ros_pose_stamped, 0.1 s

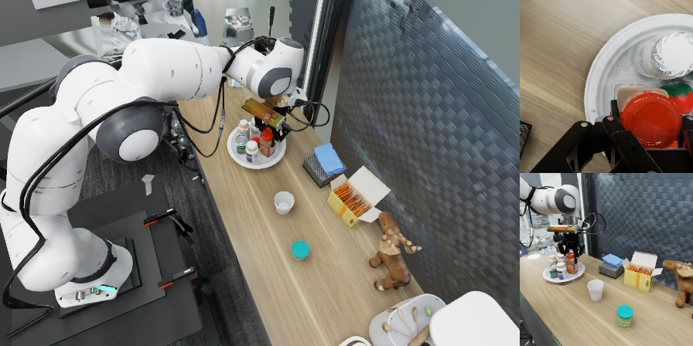R 608 197 78, -22 -12 -97, -50 86 1, 45. Camera 355 -364 873, 19 48 -85, 93 -37 0
pose: {position: {x: 0.6078, y: 0.1968, z: 0.0777}, orientation: {x: 0.258, y: -0.958, z: 0.030, w: 0.122}}
gripper: {position: 0.0448}

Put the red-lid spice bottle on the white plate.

pose: {position: {x: 0.6092, y: 0.1943, z: 0.0787}, orientation: {x: 0.258, y: -0.958, z: 0.034, w: 0.123}}
gripper: {position: 0.0045}
